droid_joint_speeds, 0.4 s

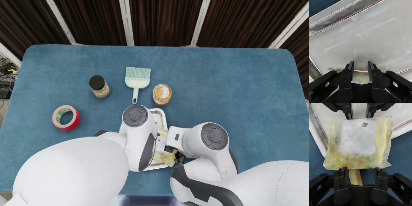R joints 129 -10 -113 -163 -10 171 -97, 352 -98 49, 4 15 -99, 97 -23 1, 46. L joints -32 15 0 -148 -26 164 -130, 376 14 23, -3 -13 -99, 98 -22 0, 28. Camera 230 -2 849, 36 2 -93, 7 -100 1

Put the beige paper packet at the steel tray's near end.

[-0.01, -0.03, 0.02, -0.03, 0.00, 0.04, -0.04, 0.46, -0.01, 0.00, 0.00, 0.01, 0.00, 0.00, -0.01, 0.67]
